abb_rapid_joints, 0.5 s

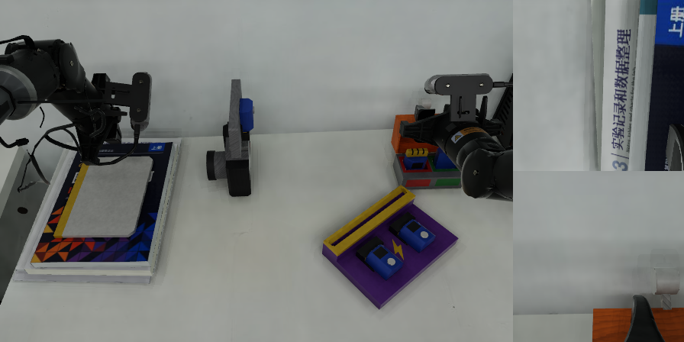R joints 9 120 -65 15 -33 -9, 559 -244 111, 94 0 -33, 0 -100 -1, 40. L joints -1 124 -106 -2 50 92, 536 287 98, 41 -2 -91, -91 3 -41, 0. Camera 6 29 581, 67 3 -74, 0 -100 -4
T_ROB_R: MoveAbsJ [9.4,120.4,-65.4,15.2,-33.2,-8.7], vmax, fine, tool0;
T_ROB_R: g_MoveTo 40.1;
T_ROB_L: MoveAbsJ [-1.0,123.9,-105.6,-2.4,50.1,92.3], vmax, fine, tool0;
T_ROB_L: g_MoveTo 0.0;

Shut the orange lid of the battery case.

T_ROB_R: MoveAbsJ [9.0,120.7,-65.6,14.6,-32.6,-8.9], vmax, fine, tool0;
T_ROB_R: g_MoveTo 39.7;
